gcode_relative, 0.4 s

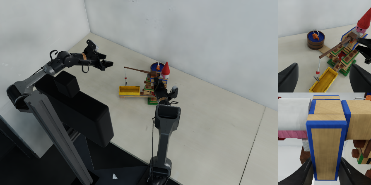R 409 -43 192, 71 71 1, 0 1 -100, 31. L 280 181 349, 78 -37 -50, -39 -92 8, 64. Camera -346 -411 1176, 51 33 -79, 53 -85 -1

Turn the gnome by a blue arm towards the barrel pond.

T1 G91 G1 X1.5 Y6.3 Z-0.2 A0.2 B0.4 C-9.8 S25.4
T2 G91 G1 X0.0 Y0.0 Z0.0 A0.0 B0.0 C0.0 S64.0
